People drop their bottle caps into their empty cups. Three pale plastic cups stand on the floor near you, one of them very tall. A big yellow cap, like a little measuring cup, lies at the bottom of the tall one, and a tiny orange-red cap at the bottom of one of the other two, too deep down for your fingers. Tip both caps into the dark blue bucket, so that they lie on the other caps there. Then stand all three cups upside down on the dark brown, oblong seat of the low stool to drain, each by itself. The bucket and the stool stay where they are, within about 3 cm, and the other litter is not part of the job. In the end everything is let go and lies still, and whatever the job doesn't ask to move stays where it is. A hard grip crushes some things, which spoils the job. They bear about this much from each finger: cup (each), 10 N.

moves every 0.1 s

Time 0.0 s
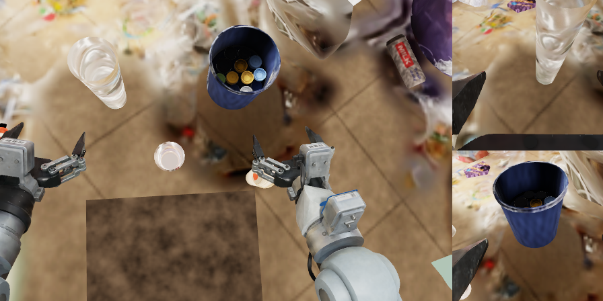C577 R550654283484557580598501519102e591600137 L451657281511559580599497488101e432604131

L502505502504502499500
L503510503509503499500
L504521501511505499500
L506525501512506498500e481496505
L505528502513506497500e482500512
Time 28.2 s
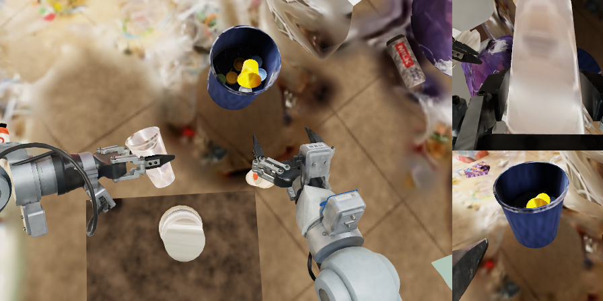C577 R550654283484557580598501519102e591600137 L499665271588540526453584529057e389589185

L496492493484490496500
L497493491484490495500
L497493491484491495500e492493492
L496494492484491495500e491491495
L496494491485492495500
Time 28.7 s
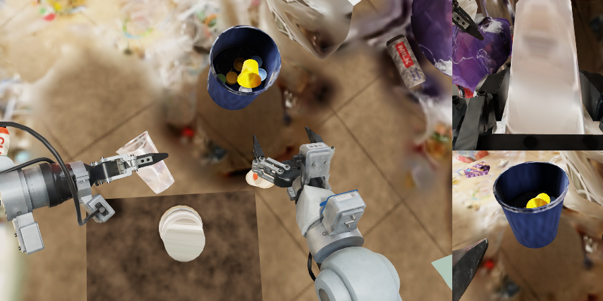C577 R550654283484557580598501519102e591600137 L497661268587539531461592494057e386587180

L497495490484492495500
L496495491484491495500
L495493492485491494500
L495494491484491494500e491489496
L495495492484491494500e490488498
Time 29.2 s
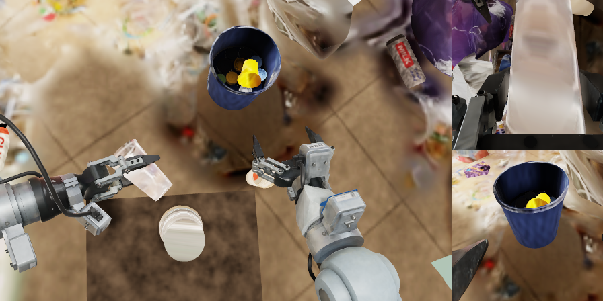C577 R550654283484557580598501519102e591600137 L494658265586538534476589461057e383584176

L495495491485492494500
L495495491484493493500
L495496491484493493500
L494496492485492493500
L494497490484492492500
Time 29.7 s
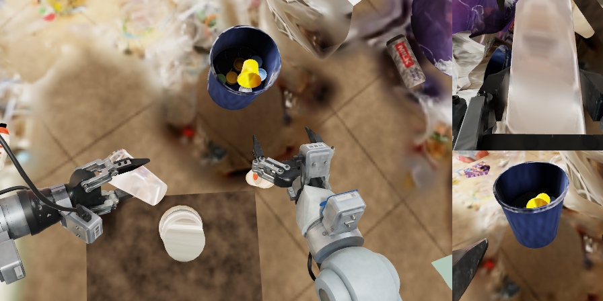C577 R550654283484557580598501519102e591600137 L491656261586536537496576435057e380580173

L494497489484493492500
L495498489485494491500
L495498488485494490500
L494502486484495490500
L494504484484495490500
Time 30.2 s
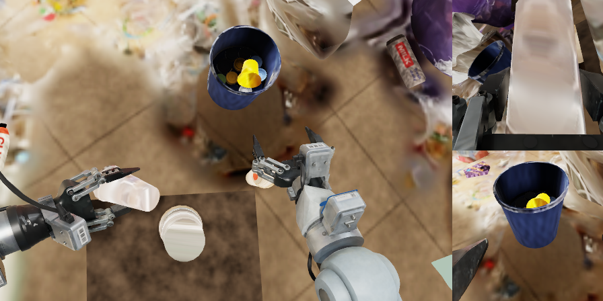C577 R550654283484557580598501519102e591600137 L489655256588529538518553417057e379578170

L494506484485495490500
L495507482485496489500
L496509481485497488500
L497511480486498487500
L498515480486499487500
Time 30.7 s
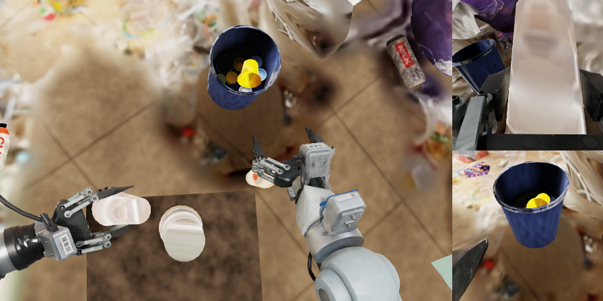C577 R550654283484557580598501519102e591600137 L488657247591517537533524409057e381581167

L498517479486499487500
L500519479487499487500
L500519481488499487500
L496514491492497492500
L494515501498497498500
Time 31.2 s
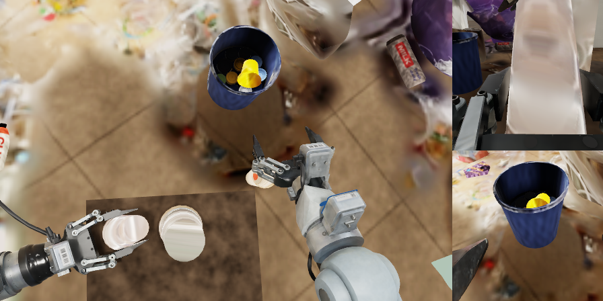C577 R550654283484557580598501519102e591600137 L489664238593504535535500406057e396595155

L497514502e524516487
L498511501
L493508500
L492505498
L492506497
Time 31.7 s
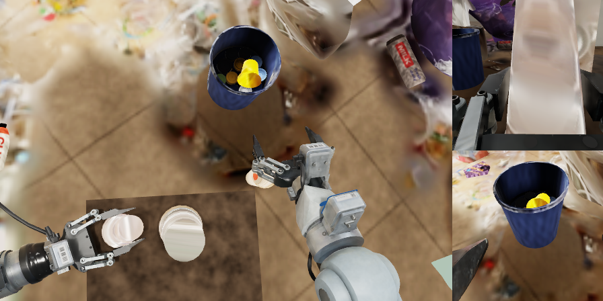C577 R550654283484557580598501519102e591600137 L488668238593503536536500407057e404600151

L493506497
L493506498
L493506497
L494505498
L496503499
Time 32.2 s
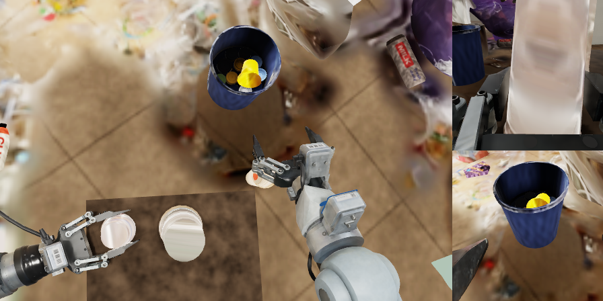C577 R550654283484557580598501519102e591600137 L485670238593503536536500407057e408602149

L498502499
hold
hold
hold
hold
L500501499499500500535
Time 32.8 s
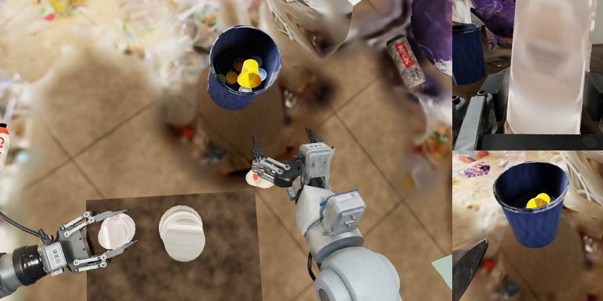C577 R550654283484557580598501519102e591600137 L485671237593504536536500407061e408602149

L500500499499500500535
L500499500500500500525
L500498501501500500508e507503497
L500499502e507503497
L500499502
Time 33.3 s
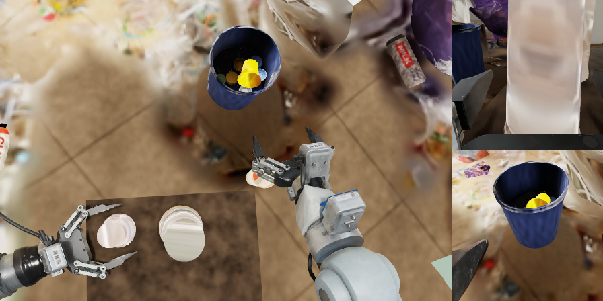C577 R550654283484557580598501519102e592599137 L485671237593504536536500407091e409602148

hold
R503505493502498500479 L492498498
R506511486504496501479 L485497495
R512521476504495500485 L478491492
R514523473504494500500 L477485492e494490483
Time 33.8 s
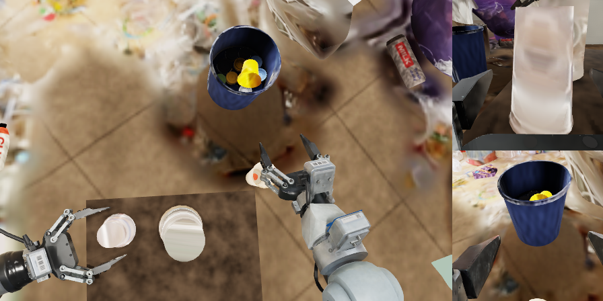C577 R552658278477551583597501526081e596594133 L478668235593504536536500407091e406599146

R515525471504494501500 L480478492499500501500e495488479
R515524472505494501500 L482474495
R514526472505494501500 L483472494
R514527472505493501500 L483473494
R514528472505493501500 L491484495
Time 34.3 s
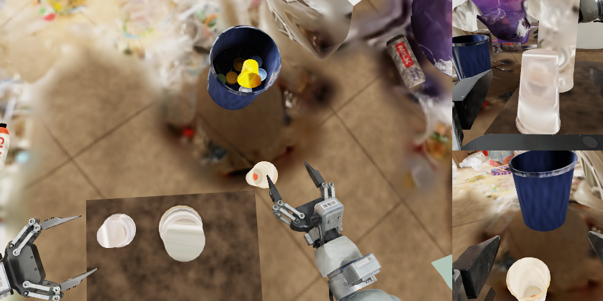C577 R558668265465540584592501538081e602588128 L470656232593505537537499407091e401592138

R514529473505494501500 L498495497e507501491
R512530474505494502500 Le511505492
R509531475505493502500
R507521486502496501500
R503520490502497501500
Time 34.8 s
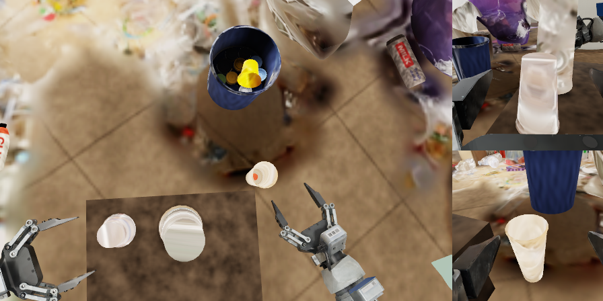C577 R562680255455532583588501548081e602589131 L469655231593505537537499407091e403593136

R498518492504496502500
R499523491503496501500
R500514495e488511505
R498511500501499501500e485511503 Le506502496
R497509503 Le506502496
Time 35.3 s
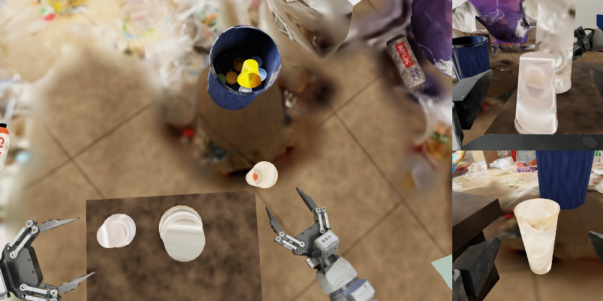C577 R561687252450527582585501552081e597595135 L470655231593505536537499407091e404593136

R497509504501500500500
R496507502502499500500
R495507501
R496507501501499501500e486509504
R495506502e484510504
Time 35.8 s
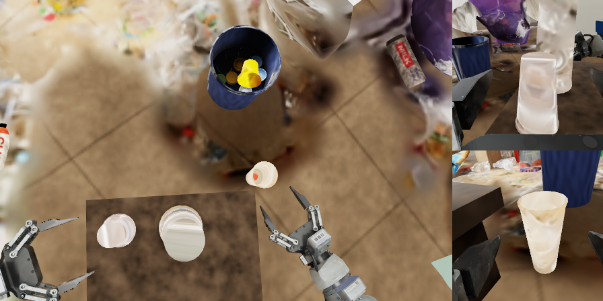C577 R558690253448525582584501554081e593599137 L469655231593505537537499407091e404593135

R499506504
R501503503
R500500501
hold
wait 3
R494506511500500500495
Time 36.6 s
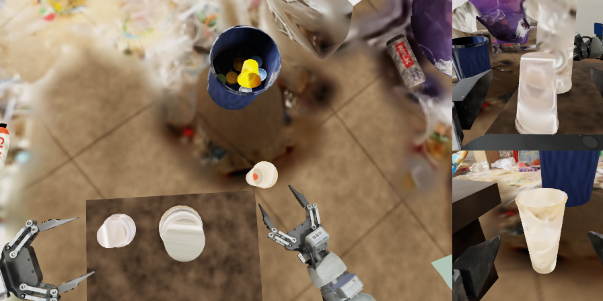C577 R558692254448525582585500553081e591601139 L469655231593505537537499407091e404593135

R489513521500500500495
R486514526500500500495
R489514521500500500495
R491512516499500500495
R495507508499500500495
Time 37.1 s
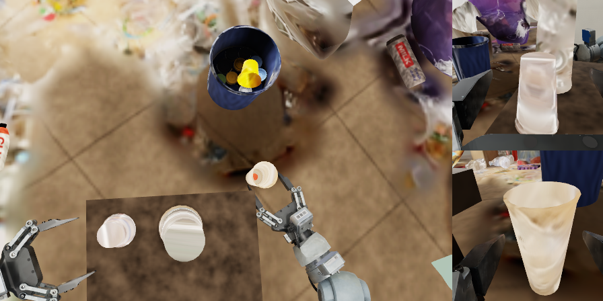C577 R552697264448524582585500553073e586607148 L469655231593505537537499407091e404593135

R496506507500501500495e492506507
R495507507500500500495e491506509
R495505509500500501495
R499504509500500500495
R498504507500500500495
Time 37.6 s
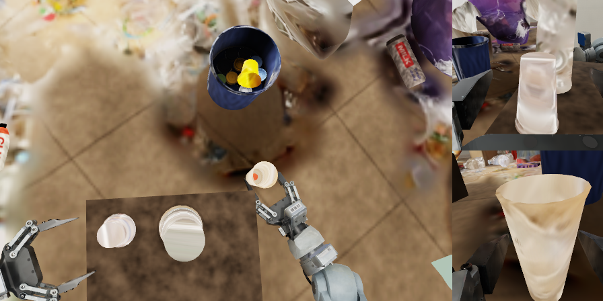C577 R550700267448524582585500553065e583609151 L469655231593505537537499407091e404593135

R497504506
R496504506
R496503505
R497502503
R498501501
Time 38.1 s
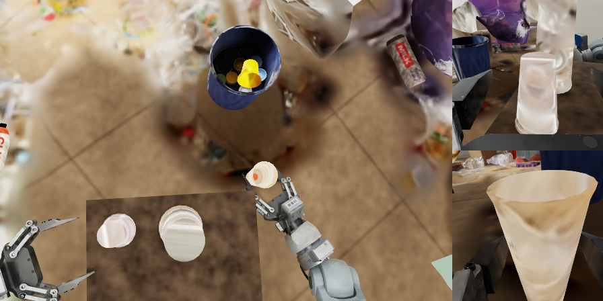C577 R549701269448524582585500553063e582610154 L469655231593505537537499407091e404593135

hold
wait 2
R499500501500500500495
R499500501500500500495
R499500501500500500495
R499500500500500500495
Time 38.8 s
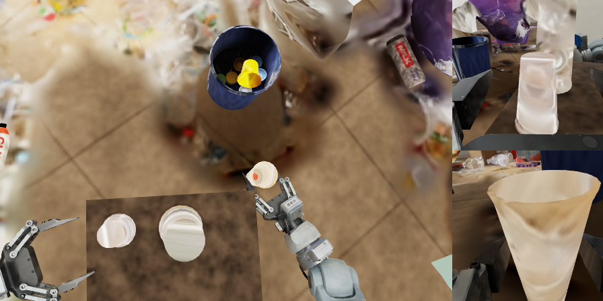C577 R549701269448524582585500553058e582610154 L469655231593505537537499407091e404593135

R500500500500500500495
R500500500500500500495
hold
hold
hold
R504488503500501499500
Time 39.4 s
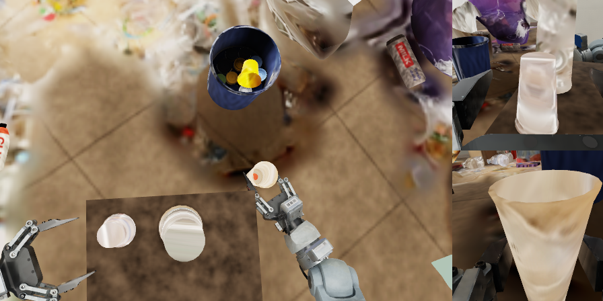C577 R549701270449524582585500553053e582610153 L469655231593505537537499407091e404593135

R507475507500501498500
R513461513502503495500
R516454519503505493500
R508468513503503496500
R502486505
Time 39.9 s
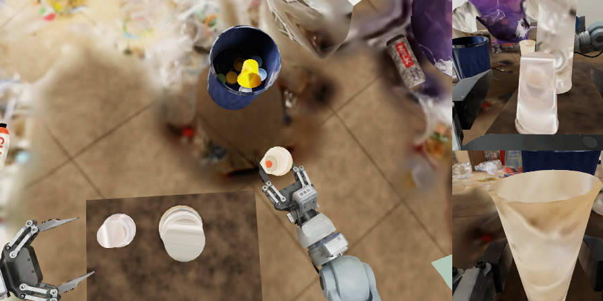C577 R553686276454525585587493549053e586606144 L469655231593505537537499407091e404593135

hold
R502501498
R502501499
R502501499
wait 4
R504492505501501497500
R507485511503503493500
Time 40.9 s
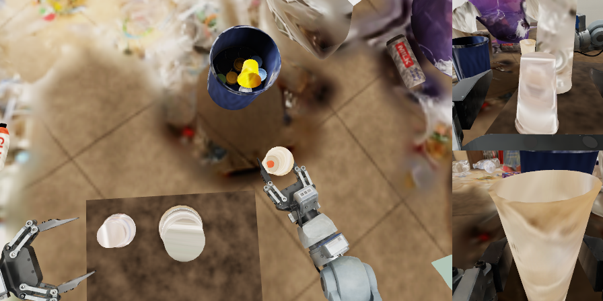C577 R554684277456526586587489547053e586605143 L469655231593505537537499407091e404593135

R508477518505505490500
R507473521506506488500
R505470522506508487500
R504470523506509486500e497499496
R501471522506509486500e498500499
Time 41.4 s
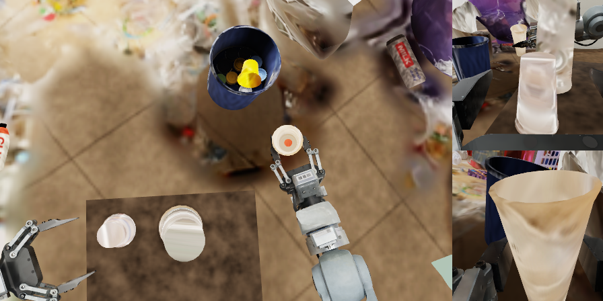C577 R559672287476525594587463532053e583605140 L469655231593505537537499407091e404593135

R497473522505508485500
R495475522504509485500
R496475524504509485500
R496476525502508485500e500507516
R496478526501508484500e506507521
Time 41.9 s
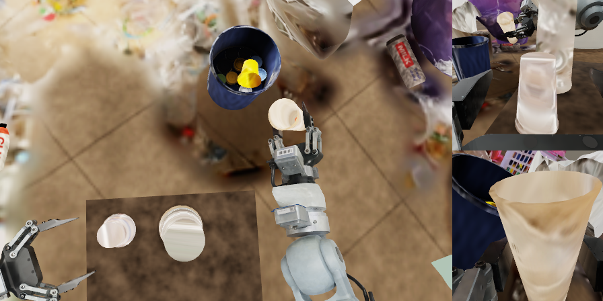C577 R559662298499523597576437516053e579608144 L469655231593505537537499407091e404593135

R493479528500507483500
R492483529499507484500
R494485532497506484500e501511536
R495488534495505484500e506510542
R495490536494502483500
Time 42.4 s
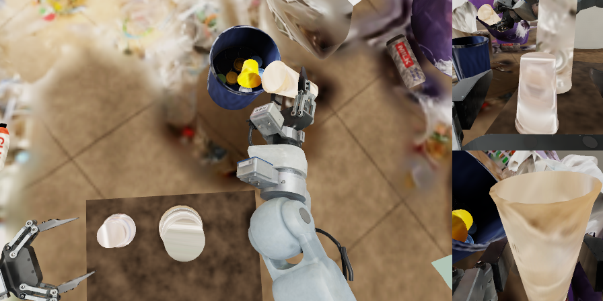C577 R557655313517525595553416512053e578613160 L469655231593505537537499407091e404593135

R495494536493501485500
R500497536492499485500
R501499536491498485500
R504503534492497484500
R502506533492495485500e504497537
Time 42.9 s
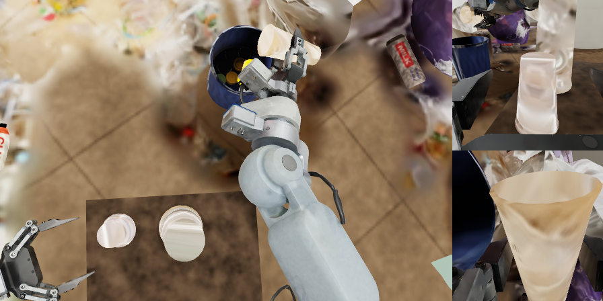C577 R557655330522532592527407526053e581613181 L469655231593505537537499407091e404593135

R501510522492493484500e503497525
R498510513493493484500
R494509507494492484500
R494504507495492483500
R493499506497492483500e500499506
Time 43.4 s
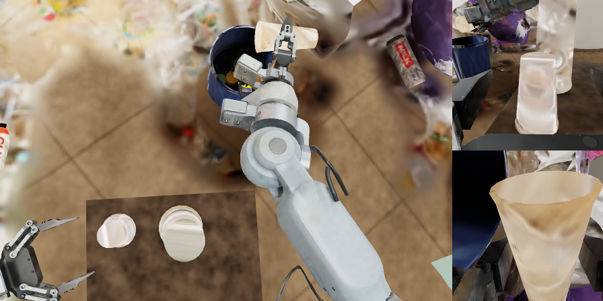C577 R555658336520534592493407536053e585611191 L469655231593505537537499407091e404593135

R492497505498492483500e494502502
R491499502498493484500
R492496503500494483500
R490491504502494482500e496501503
R489492503502494482500e491503499
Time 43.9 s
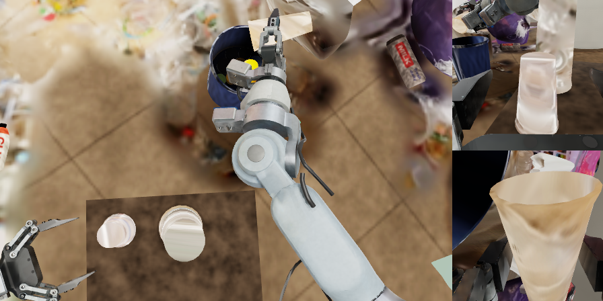C577 R551655338519526595459414531053e584611193 L469655231593505537537499407091e404593135

R490497500502495484500
R491496500502495483500
R490494501503495483500
R490493502504495485500e487505494
R493497500503497489500e482508489
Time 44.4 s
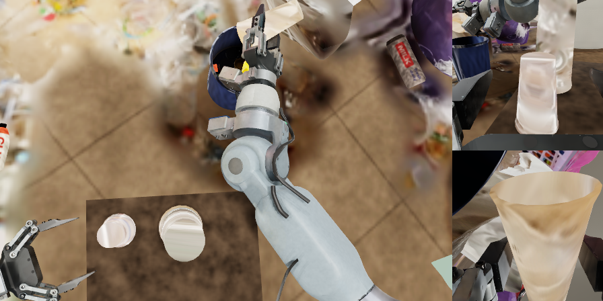C577 R546651338515514598433429521053e581612193 L469655231593505537537499407091e404593135

R494499497502497490500
R492492498504495485500
R494494499503497490500e496502497
R498498500e493503496
hold
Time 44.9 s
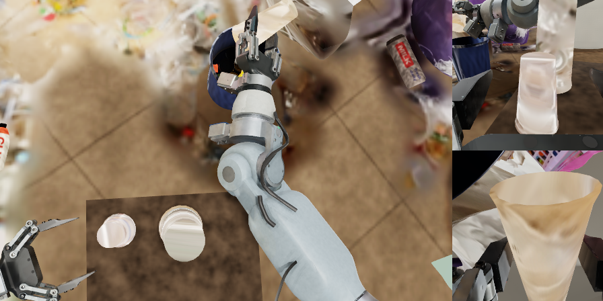C577 R543650337513507599423438514053e579613190 L469655231593505537537499407091e404593135

hold
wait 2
R496499492500498499500
R492497483501497498500
R487497473501496496500e502503472
R484495468501495496500e500503466
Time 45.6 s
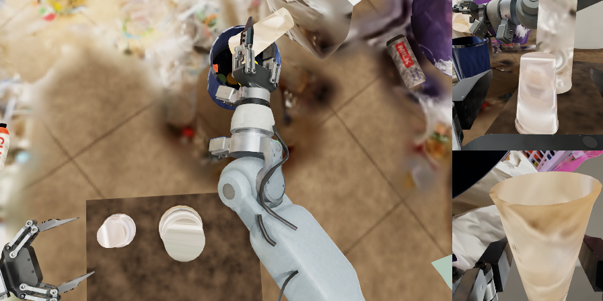C577 R540649330508506599419442510053e581613184 L469655231593505537537499407091e404593135

R487496466501494497500
R489495467502493496500
R489496467502492496500e508496467
R488497466502492496500e505496464
R493499465501492496500
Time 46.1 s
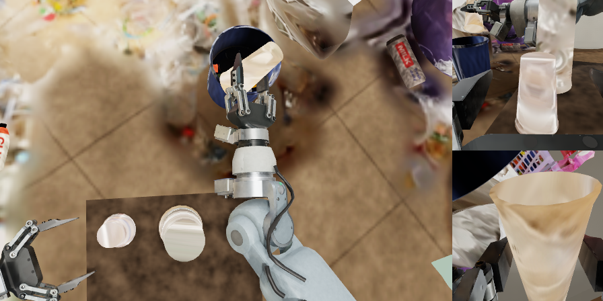C577 R535647312495502600415448497053e586611167 L469655231593505537537499407091e404593135

R494498466501491495500
R494498465502490494500e512489468
R492499464502489495500e507490466
R498502464501490495500
R498500466501490494500
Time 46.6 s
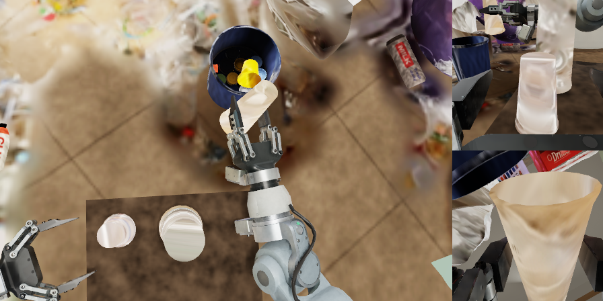C577 R533648295477501597412458479053e595605154 L469655231593505537537499407091e404593135

R497499466502489495500e514485477
R495499465503488495500e510485475
R500503465502489494500
R500502466502488494500
R498501466503487494500e512484483
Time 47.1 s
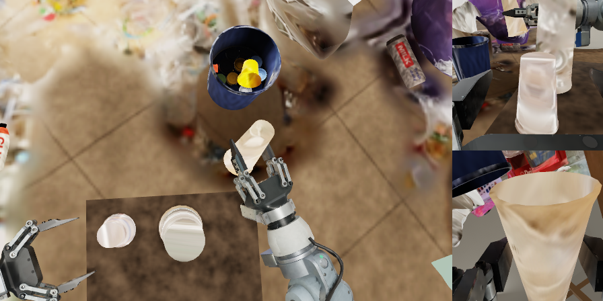C577 R532648277455500589415468458053e604596146 L469655231593505537537499407091e404593135

R498501465503487495500e505487482
R500504465503488495500
R500505466504487494500
R499506466504486494500
R497507465503485494500e502492490
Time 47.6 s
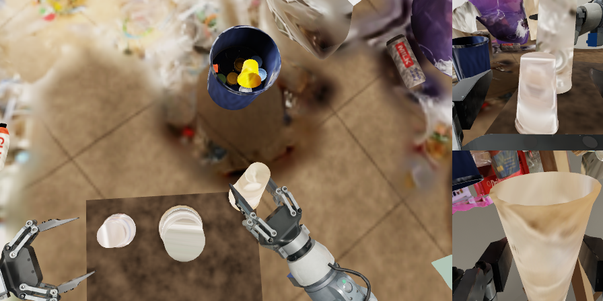C577 R531650259434500575427480435053e611589142 L469655231593505537537499407091e404593135

R495508465503484494500e496496489
R498509468504485494500
R497510471505484494500
R494512473505483494500e501504507
R491514477504482494500e494511508
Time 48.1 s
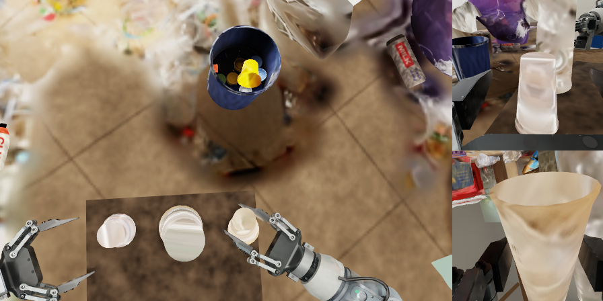C577 R528655241414503551449492414053e611589142 L469655231593505537537499407091e404593135

R492516483504483495500
R490517489504483495500
R488517491504485496500
R490512495503489498500e484517510
R497511500502496499500
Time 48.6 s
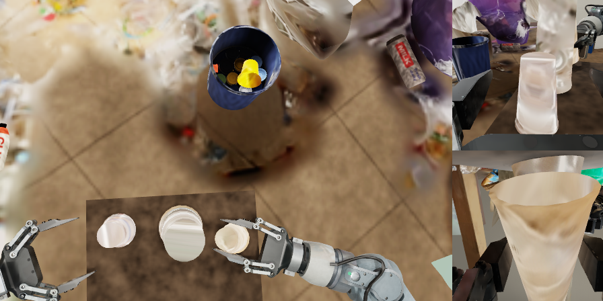C577 R523663234404507527472500404053e606596148 L469655231593505537537499407091e404593135

R502512504
R501511502
R503506502
R506503501
R507503500
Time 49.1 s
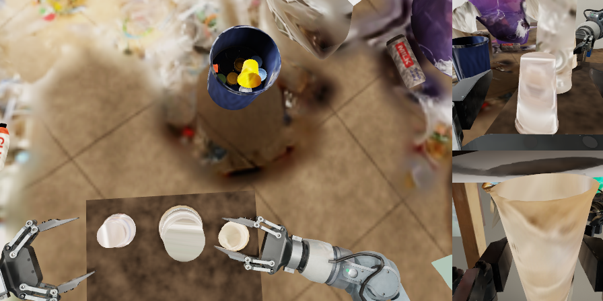C577 R525667234404507527473500404053e598601147 L469655231593505537537499407091e404593135

R507504499
R507504499
R505503499
R502502500
hold
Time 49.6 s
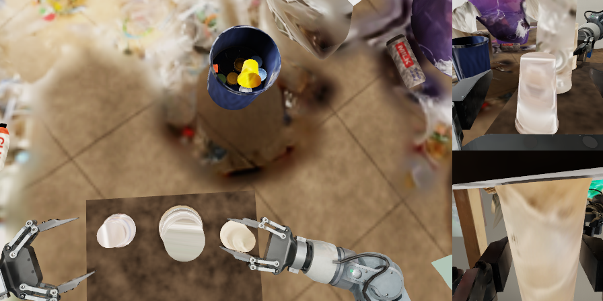C577 R527669234404507528472500404053e595602146 L469655231593505537537499407091e404593135

hold
hold
hold
R500500500500500500528
R500500500500500500528
R500499500500500500520
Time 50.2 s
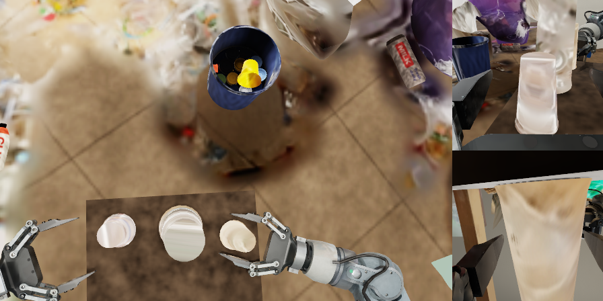C577 R527669234404507528472500404078e595602146 L469655231593505537537499407091e404593135

R500499500500500500505
hold
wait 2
R508498498
R516497496
R522490492499501500500
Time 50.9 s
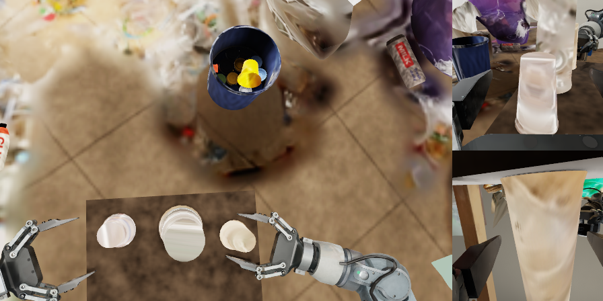C577 R531667233404507528472500404080e597601145 L469655231593505537537499407091e404593135

R522484489e522481486
R518479486500502500500e523476481
R513476485501503500500
R511474484501504501500
R514473486501504501500
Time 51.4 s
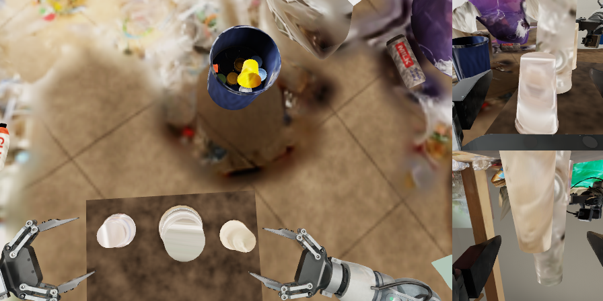C577 R540656227406506534466499406080e605591136 L469655231593505537537499407091e404593135

R508484492
R502495497
hold
hold
hold
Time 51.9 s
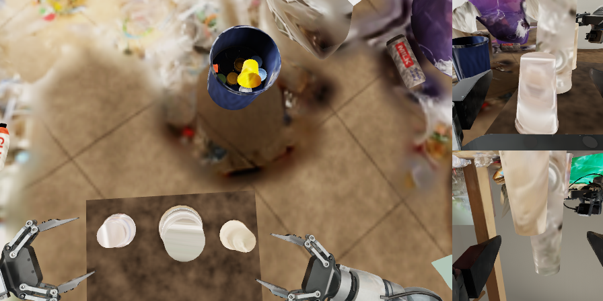C577 R541653226406506535465500406080e606588133 L469655231593505537537499407091e404593135

hold
hold
hold
hold
hold
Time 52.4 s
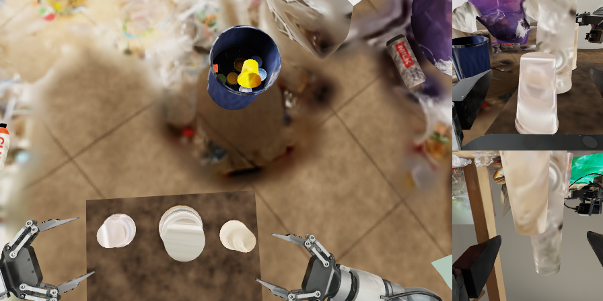C577 R541653226406505535465500406080e606588133 L469655231593505537537499407091e404593135

hold
hold
hold
hold
hold
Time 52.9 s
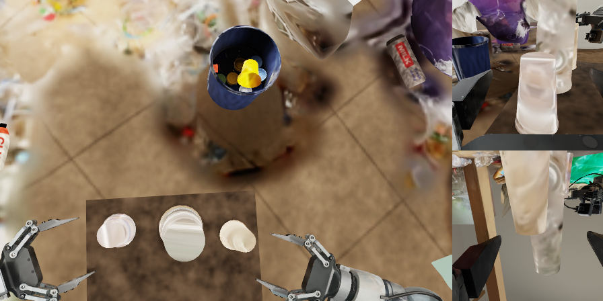C577 R541653226406505535465500406080e606588133 L469655231593505537537499407091e404593135

done
